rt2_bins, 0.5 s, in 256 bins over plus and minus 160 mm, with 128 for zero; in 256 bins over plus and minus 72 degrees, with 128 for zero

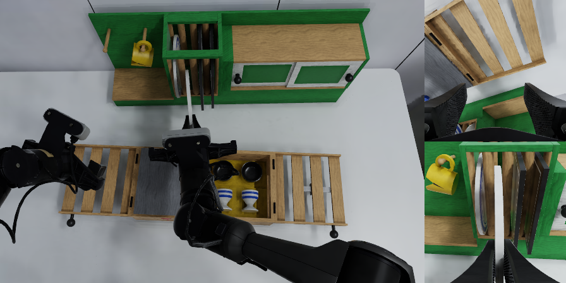R 405 29 190, 96 5 -29, 5 -100 -1, 6. L 340 247 161, 32 -19 -93, 51 86 0, 70. Camera 137 -3 799, 35 -1 -94, -5 -100 0

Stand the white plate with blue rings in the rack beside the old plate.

0 169 131 129 128 128 124 255 128 128 128 128 128 128 77
